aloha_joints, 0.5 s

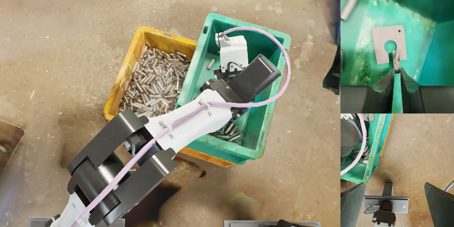R joints -11 86 111 -88 -6 -11, 275 -273 511, 46 2 -89, 2 -100 -1, 87. L joints -50 127 88 -14 -21 -50, 370 -156 218, 63 -20 -75, 2 -96 28, 9. Camera 104 8 907, 27 1 -96, 2 -100 -1
[-0.873, 2.215, 1.533, -0.244, -0.359, -0.876, 0.10, -0.190, 1.506, 1.943, -1.539, -0.104, -0.187, 1.00]

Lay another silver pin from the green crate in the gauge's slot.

[-0.869, 2.217, 1.535, -0.242, -0.366, -0.893, 0.00, -0.190, 1.506, 1.943, -1.539, -0.104, -0.187, 1.00]
